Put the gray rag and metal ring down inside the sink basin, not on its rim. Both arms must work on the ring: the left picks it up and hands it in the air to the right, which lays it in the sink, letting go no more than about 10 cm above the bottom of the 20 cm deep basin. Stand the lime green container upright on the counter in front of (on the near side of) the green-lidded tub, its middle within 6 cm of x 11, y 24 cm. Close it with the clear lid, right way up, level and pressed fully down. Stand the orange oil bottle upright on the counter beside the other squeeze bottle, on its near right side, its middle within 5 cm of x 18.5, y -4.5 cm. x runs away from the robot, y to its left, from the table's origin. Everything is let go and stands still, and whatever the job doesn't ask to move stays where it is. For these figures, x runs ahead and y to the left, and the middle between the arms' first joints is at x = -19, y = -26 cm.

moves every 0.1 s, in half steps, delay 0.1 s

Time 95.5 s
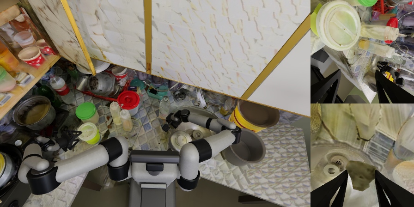C558 R542777377500600501428499569047e597679322 L396729337548566557542425552059e418640269

R556514517499528501500
R559514517499526499500
R562522515499528499500e516520485
R556530515499530501500e516528487
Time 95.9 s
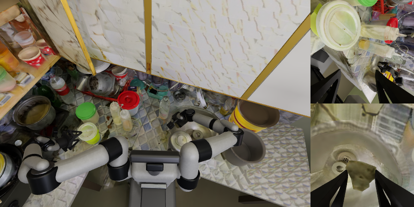C558 R553779381500600501441499580047e599680319 L396729337548566557542425552059e418640269

R552532505497526500500
R548546500497520500500
R544550510501518501500
R542550512503516500500
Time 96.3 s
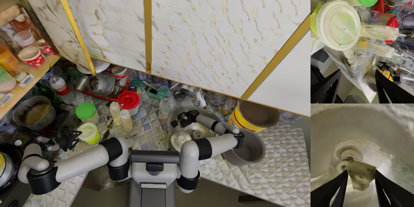C558 R563786383501600501454500589047e601684318 L396729337548566557542425552059e418640269

R531556509504508501500
R523564514506502503500
R523570514507500501500
R518572507e496558501
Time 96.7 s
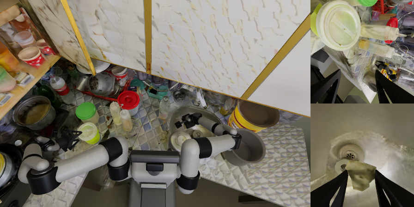C558 R572797386502600504460497592047e600691319 L396729337548566557542425552059e418640269

R513572510506498503500e493562501
R513576507506498503500
R511580500
R507576504504498501500
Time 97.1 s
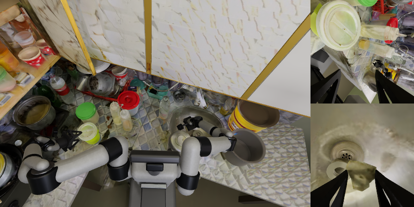C558 R578811388502600508460494591047e599701320 L396729337548566557542425552059e418640269

R503564511508498503500
R499564507506498503500
R499560504
R494552506503500503500e480550500
